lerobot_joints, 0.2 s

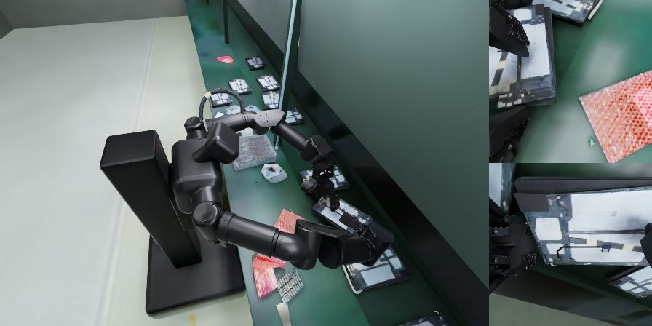R joints 75 -144 -40 -50 -21 -29 17, 700 -279 55, 56 37 -74, 61 42 67, 0. L joints 79 179 60 -53 21 -23 -48, 545 -127 45, 8 -40 -91, -36 85 -40, 82. Camera 34 -578 1019, 15 65 -75, 97 -24 -1
{"right_j1.pos": 75.3, "right_j2.pos": -143.5, "right_j3.pos": -40.4, "right_j4.pos": -50.2, "right_j5.pos": -21.1, "right_j6.pos": -28.6, "right_j7.pos": 16.9, "right_grip.pos": 0, "left_j1.pos": 78.8, "left_j2.pos": 179.0, "left_j3.pos": 59.6, "left_j4.pos": -52.8, "left_j5.pos": 20.5, "left_j6.pos": -22.8, "left_j7.pos": -48.2, "left_grip.pos": 100}

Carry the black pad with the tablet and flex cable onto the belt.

{"right_j1.pos": 78.2, "right_j2.pos": -144.9, "right_j3.pos": -40.7, "right_j4.pos": -47.9, "right_j5.pos": -20.9, "right_j6.pos": -29.8, "right_j7.pos": 15.3, "right_grip.pos": 0, "left_j1.pos": 82.0, "left_j2.pos": 179.3, "left_j3.pos": 61.6, "left_j4.pos": -50.4, "left_j5.pos": 17.5, "left_j6.pos": -23.0, "left_j7.pos": -47.7, "left_grip.pos": 100}
